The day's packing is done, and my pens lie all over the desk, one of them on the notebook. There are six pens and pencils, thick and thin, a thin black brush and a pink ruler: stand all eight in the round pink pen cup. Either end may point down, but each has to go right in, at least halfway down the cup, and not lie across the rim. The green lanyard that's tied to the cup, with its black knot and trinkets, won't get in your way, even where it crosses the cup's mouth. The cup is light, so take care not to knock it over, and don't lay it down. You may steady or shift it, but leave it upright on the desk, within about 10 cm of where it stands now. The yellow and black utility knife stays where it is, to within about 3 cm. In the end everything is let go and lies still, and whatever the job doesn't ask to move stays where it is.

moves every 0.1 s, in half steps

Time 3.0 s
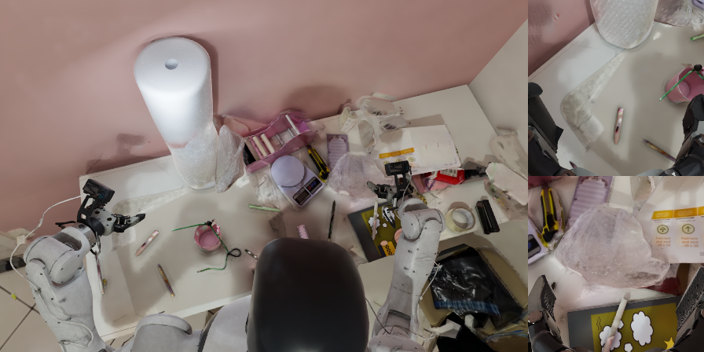C568 R610781366485557581598500518121e599770245 L409744330537557573589499455121e403749220

R502502494492504499460 L514502501498506502460
R503502490484508497460 L526504504496512502460
R503520478470516496460 L565518510492522505460e460454499
R504542464454522495460 L593532516488528507460e450440505
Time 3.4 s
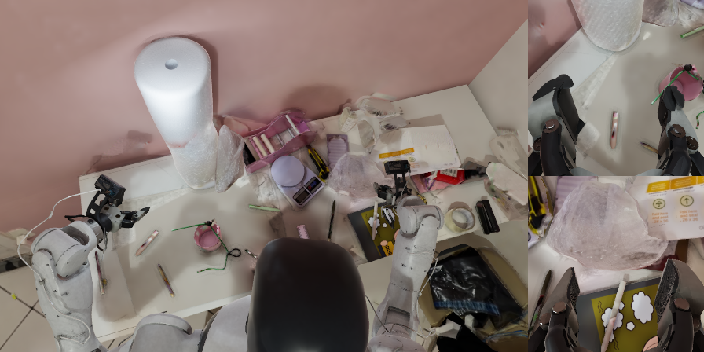C568 R612786361494572569600500508070e600769248 L418746331544560567584499446069e398745221

R499558460448524497460 L609550513485534511460
R502564464448524499474e533470540 L613552515487534511475
R502578464450522503489e592442524 L613548515489534511490
R515586461450522499500 L613548515489534511500e461440571
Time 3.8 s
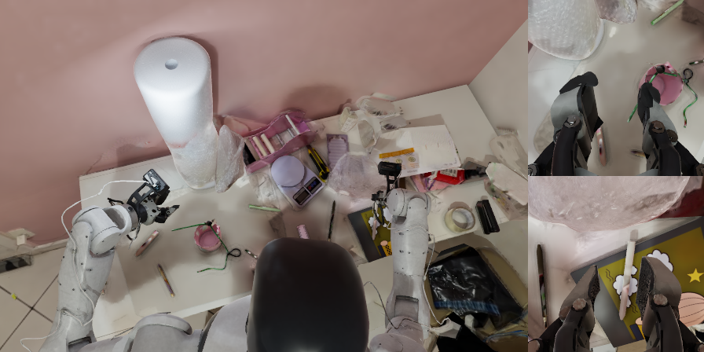C568 R611801353501593538599503489037e608763255 L441756335553569549569499427036e391736231

R522590467462516496500 L611550517491534511500e464428587
R513584481474510500500 L607554515491534513500
R503560490486506501500e503490514 L605554515491534515500
R498534498e512486507 L605550519493534514500
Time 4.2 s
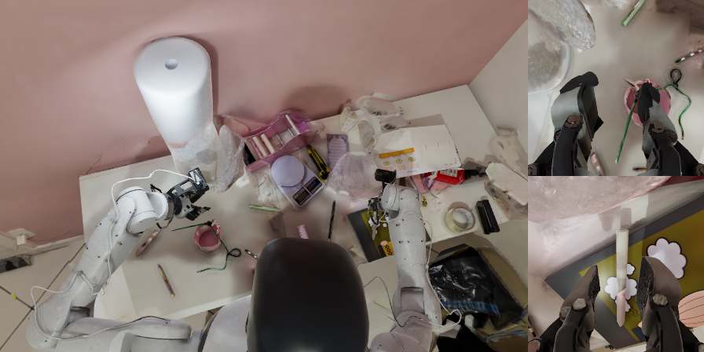C568 R612815350504597522598501482036e612758258 L463768337556577531549499413036e389729250

R506512500 L614546523495534512500
R504504498 L616546523497534510500
L614550521497534510500
Re518484503 L610556521497532512500
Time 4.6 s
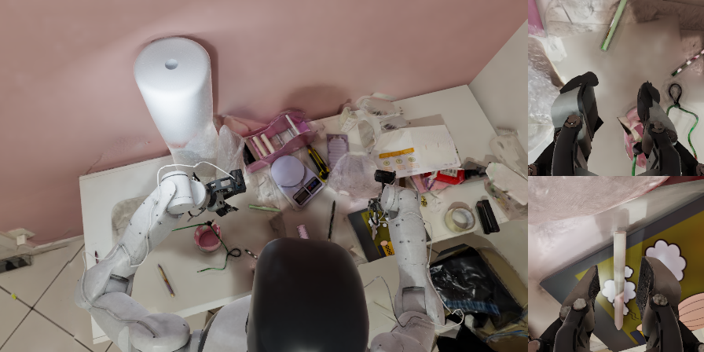C568 R612817350504597522598500482036e614757258 L485779341554583515527499404036e406742270

Re522480503 L607560519497530512500e580510583
R508498499 L605562517497530512500e579498579
L595568518499530514500
L595572516499528512500
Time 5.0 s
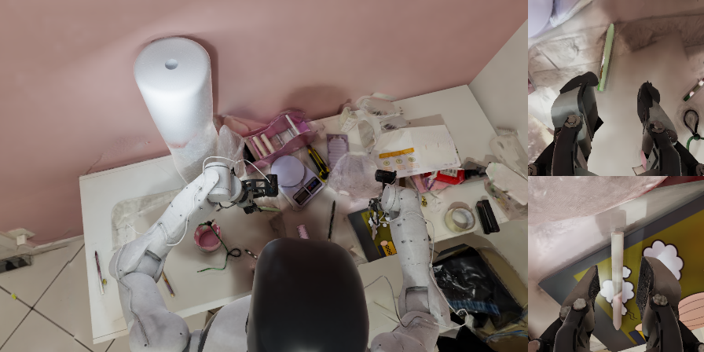C568 R613816350505597522598499482036e616755258 L506793345548588502505500400036e424744285

Re520478505 L589582514499524510500
Re524476504 L583588515501524510500e595492544
R508498499 L561592508499518508500e578488533
L537590508501514510500
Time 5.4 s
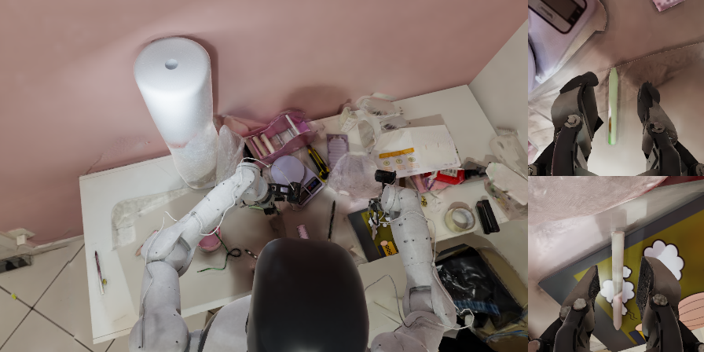C568 R613816350505597522598499483036e618753259 L521808347544590496491500400036e441744292

L514566503498508506500
Re518478505 L508538497
Re516480505 L498514504e503486510
R508500499 Le497486510
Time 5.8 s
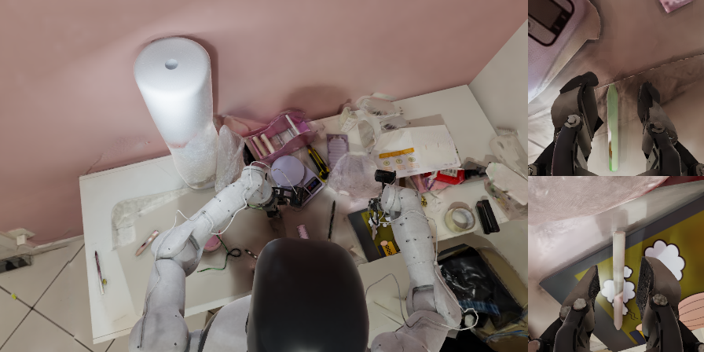C568 R613816350504597522598499483036e620751259 L524818347542591493487499401036e447744293

L494500506
R496502498 L496502502
R496502498
hold
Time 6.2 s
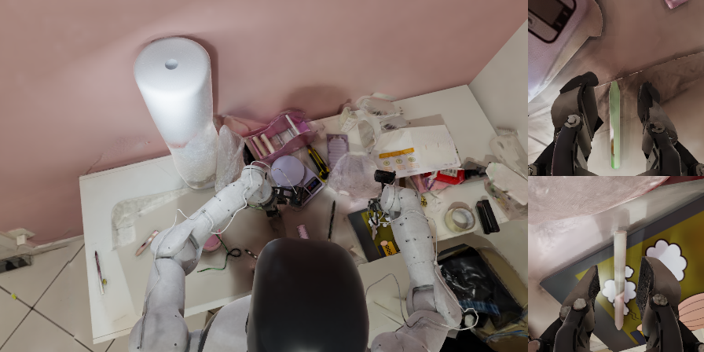C568 R613817349504597522598500483036e620751259 L523818347541591494487499401036e446743293

hold
hold
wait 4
L500502502
L500508502
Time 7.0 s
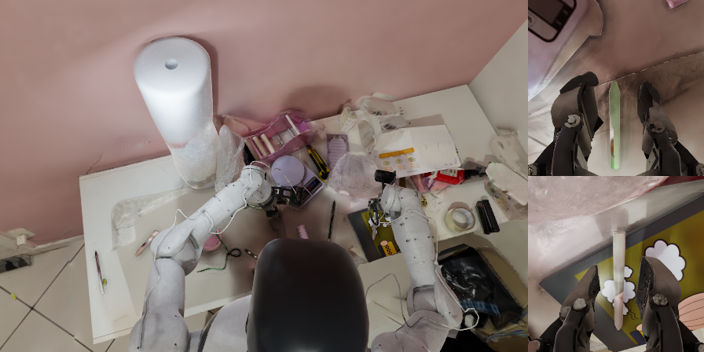C568 R613816350504597522598500482036e620750259 L523819348541591494487499401036e446743294

L500510502
L502508500e499482512
L502510500e499478514
L492512507
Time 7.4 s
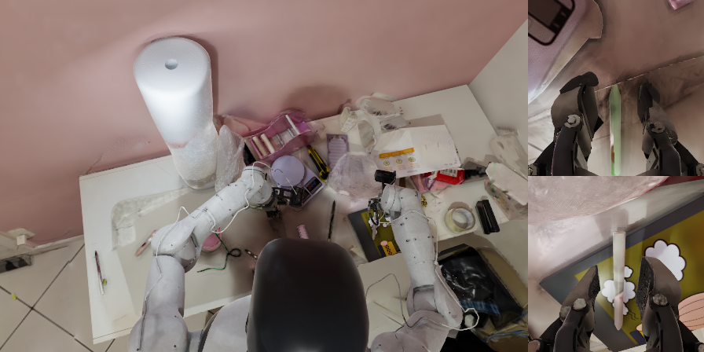C568 R613816350504597522598500482036e620750259 L523820348541591494487499401036e447740295

L494508502
L498508500
L502510500e503486510
L502510498e503482512
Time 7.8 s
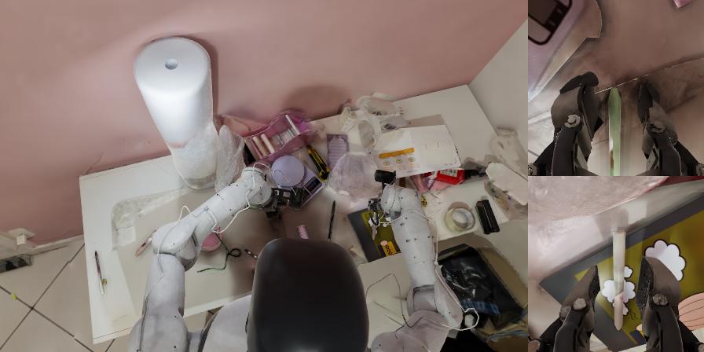C568 R613816350504597522598500482036e620750259 L523822347542590494488499401036e447740296

L494508502
L496508504
L496508502
L496512500
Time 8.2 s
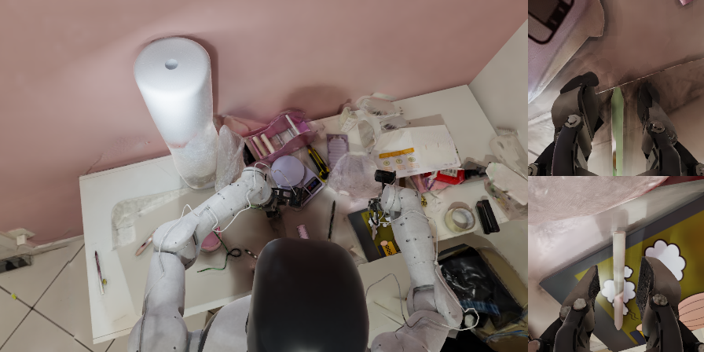C568 R613816350504597522598500482036e620750259 L523823348542591494487500401035e447738297

L500500500
L500500500500500500500
hold
hold
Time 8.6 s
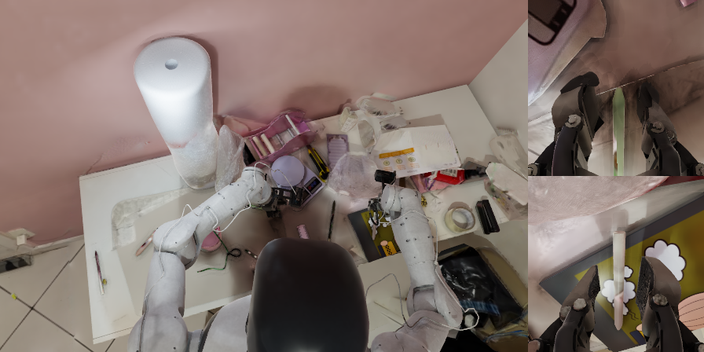C568 R613816350504597522598500482036e620750259 L524822348542591494487500401035e448738297

L498502498500500500465
L498504498500500500465
L500502500500500500478
L500502500500500500490
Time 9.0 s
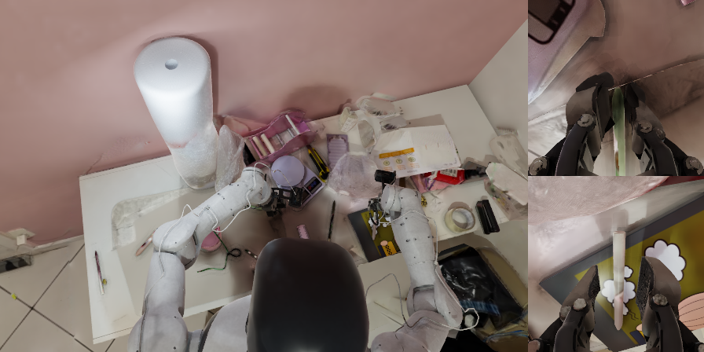C568 R613816350504597522598500482036e620750259 L523823348542590494487500401010e447738297

L500502500500500500490
L500502500500500500490
L498486500500496498490
L496470502500494494490
L485430509497482484490
L471400514496472476490
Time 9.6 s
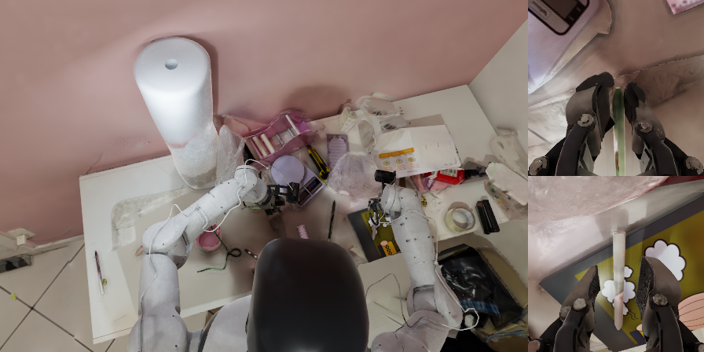C568 R613816350504597522598500482036e620750259 L521813349549587497497498400010e438737295

L453390515500466468490
L444392508502462462490
L434402498503456460490
L431406494507454459490
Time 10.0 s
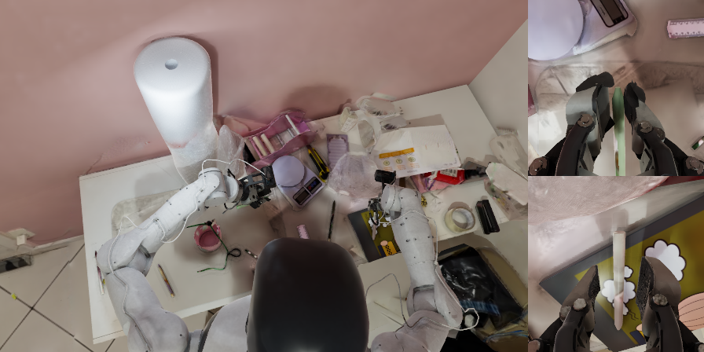C568 R613816350504597522598500482036e620750259 L509791352569570517527496404010e413735283

L429416485511454459490
L426422479513452459490
L422434469515452461490
L420440465520450463490
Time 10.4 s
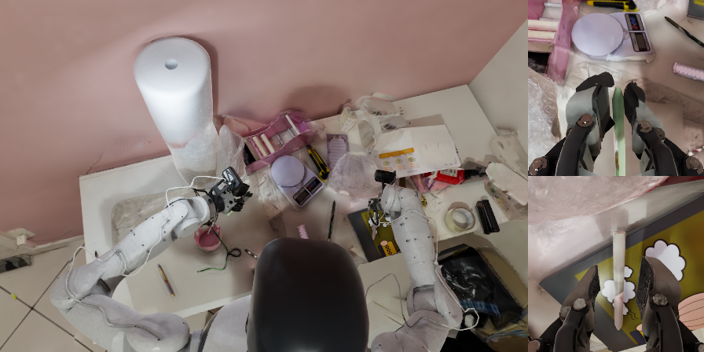C568 R613816350504597522598500482036e620750259 L493774349574542552560494420010e393729262

L417450457524450466490
L417458451526450468490
L416468443526452470490e473462430
L416474439528452474490e486482443
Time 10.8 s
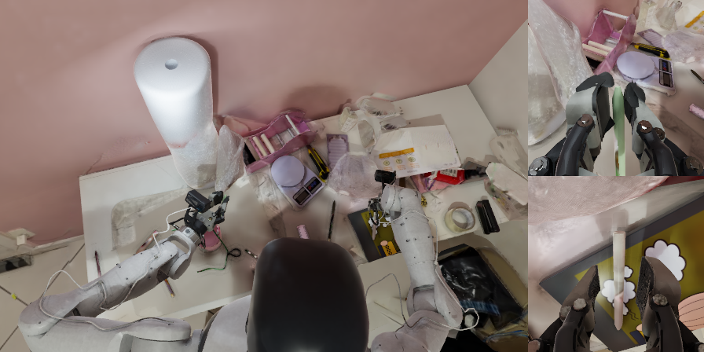C568 R613816350504597522598500482036e620750259 L475763341554510584584492447010e385721246

L414484435531452478490
L413492431531452480490
L423508433527456482490
L430518438525462486490
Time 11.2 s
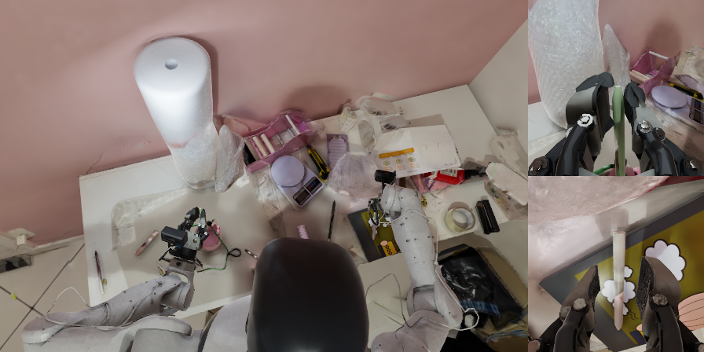C568 R613816350504597522598500482036e620750259 L457760329523482596596489475010e386726237

L455524461516474493490
L479524479508484497490
L493510492506492498490
L498506498
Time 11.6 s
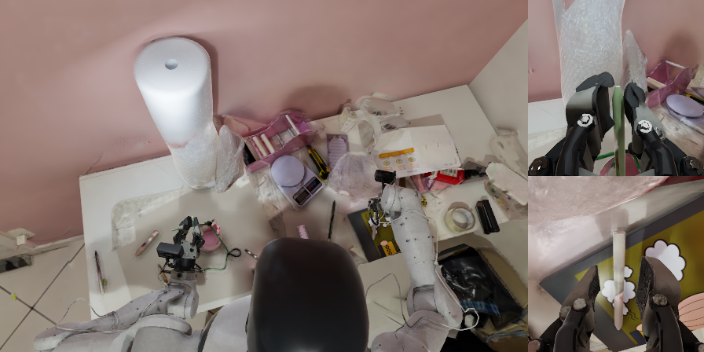C568 R613816350504597522598500482036e620750259 L453764325512475596598487485010e389733233

hold
hold
hold
R502506502 L502510500
R502514502 L502522500
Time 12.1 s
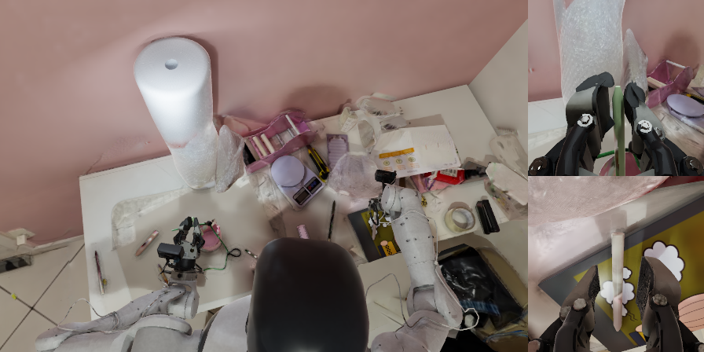C568 R614817350505597522598499482036e620750259 L453765325512475596598487485010e390734233

R500520502 L502542498
R496522500 L502558496
R496518498e504490506 L502566496
R498514496e508488505 L502564496
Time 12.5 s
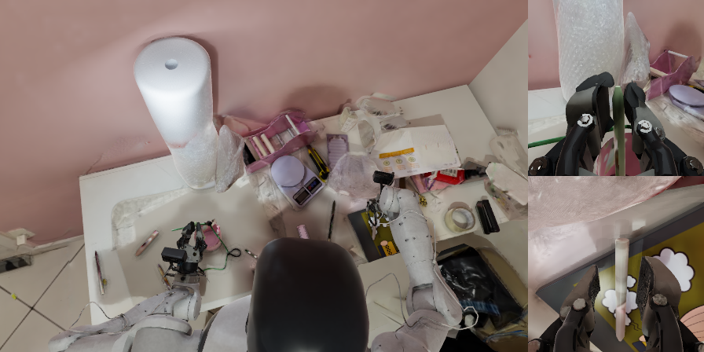C568 R612820350503597522598501482036e620750260 L453775324512475596598487485010e393740231

R506504500498500498463 L502558496
R504502500498500500463 L502554496e529534482
R500500500500500502477 L502536498e521524483
R496502498500500500491 L496524500
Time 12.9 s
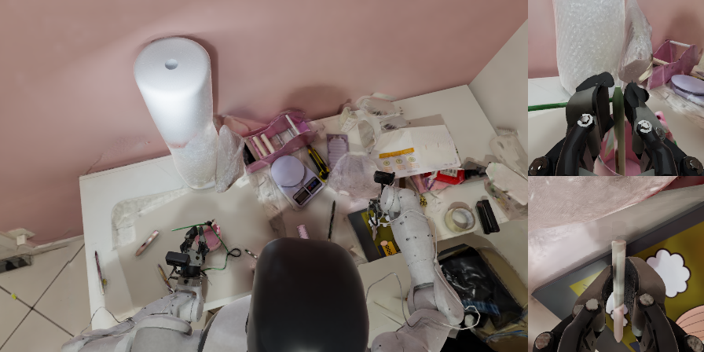C568 R613820350504597522598500482010e621749260 L454786323512475596598487485010e398747229

R498502498500500500491 L498510502500500500514
R500502498498500500491e508488503 L498502502500500500512
Re508486503 L500498502500500500509
hold
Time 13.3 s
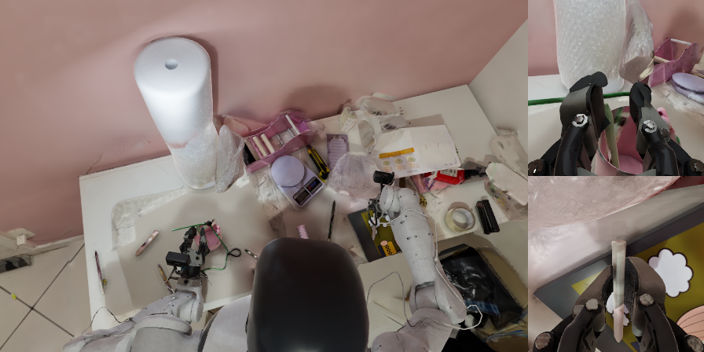C568 R613821350504598521598500482010e622748261 L453787323512476596598487485021e399748229

hold
hold
hold
hold
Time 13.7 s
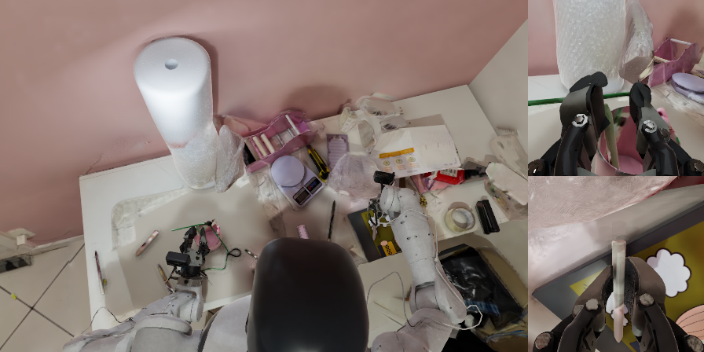C568 R613821350504598521598500482009e622748260 L454787323512476596598487485021e399748229

hold
hold
R494486498504498500491 L497490488498502502500
R486470499508494499491 L494482476494502502500
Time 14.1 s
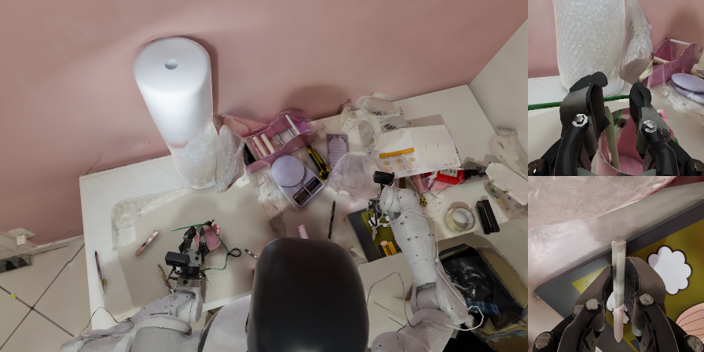C568 R612819350504597523599500483009e623747259 L453785322513476596598488484021e396743229

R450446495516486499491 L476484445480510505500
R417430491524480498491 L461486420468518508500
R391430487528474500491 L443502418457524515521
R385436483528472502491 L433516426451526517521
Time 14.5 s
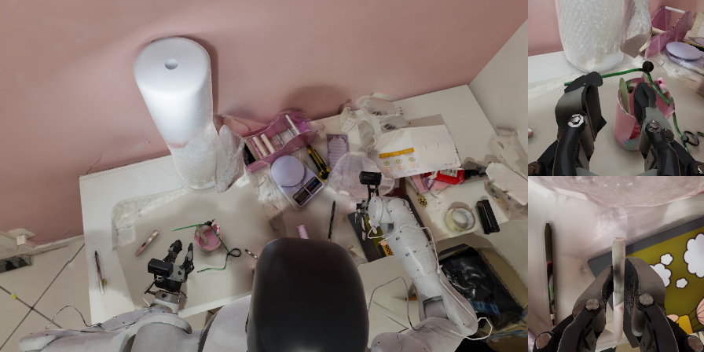C568 R595806348500592539600502498004e627747253 L443784308526502597596490475034e385719233

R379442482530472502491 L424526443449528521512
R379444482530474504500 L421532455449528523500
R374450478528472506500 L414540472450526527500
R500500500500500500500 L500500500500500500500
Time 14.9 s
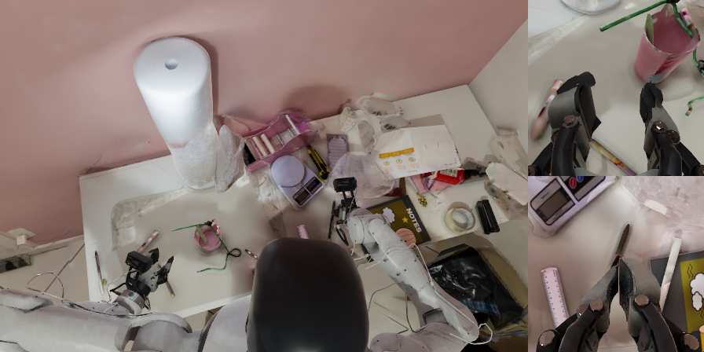C568 R574797345490584553599503514000e627749248 L429790302538534586592494462041e383691249

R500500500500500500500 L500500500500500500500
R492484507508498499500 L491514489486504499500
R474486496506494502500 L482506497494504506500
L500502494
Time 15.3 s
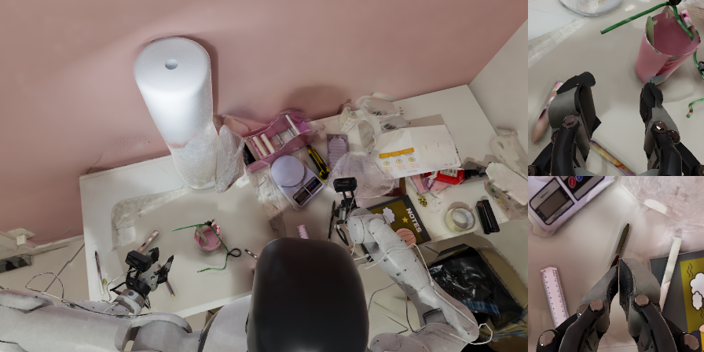C568 R574796345490583555599503514000e628749248 L429790302538536585592493461041e383691249

L500502496
L500502496
L500502496
R512500503498500500536 L486500499498500500500
R524502504496502500536 L474498504496500502500
R557514508482510495526 L445512512485508511500
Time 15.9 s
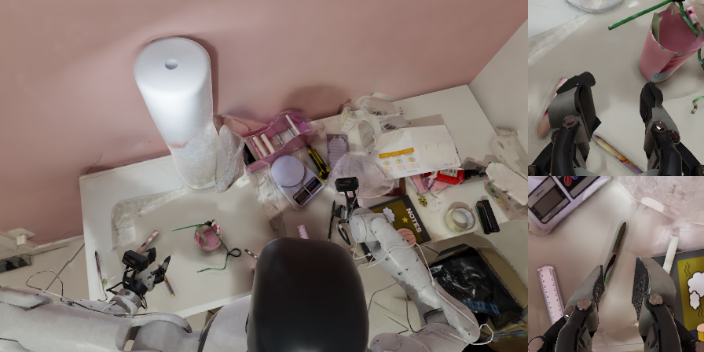C568 R577798345491585551599503513031e627748249 L425791302539540583592492461041e384688251

R577524511470516494508 L423526515473516516500
R577536517464520494500 L411534522466520524500
R571552515462522494500 L413538524462522531500
R549562513472516498500 L419548521464522530500
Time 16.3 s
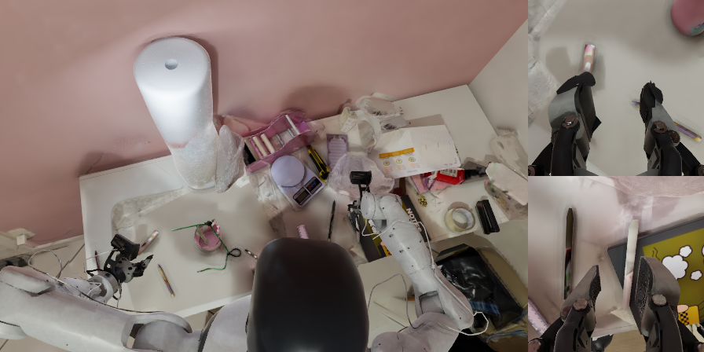C568 R591806346499595530600500501035e625747257 L410798304540564566587495451041e389679258

R531568510482510499500e480496533 L425558519466522530500
R512552503490506501500e491494521 L445566516473518524500
R506528504 L461570517483512517500
R500510504 L480554507491504509500
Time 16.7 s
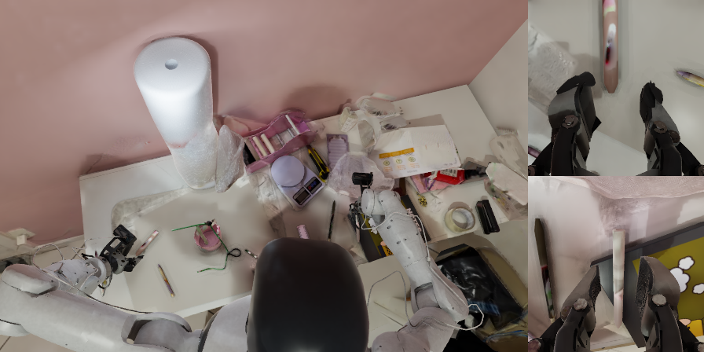C568 R595816348501597523600500496035e622746261 L397813306534583545581499441041e387684259

R498504502 L494530504
L502512502
Re502490506 L500504502
Re502490506
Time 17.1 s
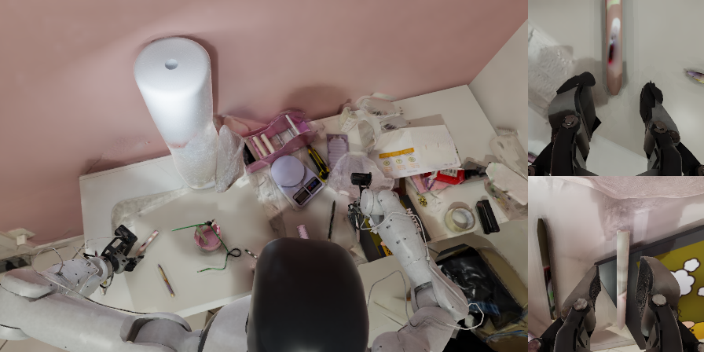C568 R594817347500597523600501496035e622746261 L397816307533583545581499441041e386687258

R504496502
hold
hold
hold
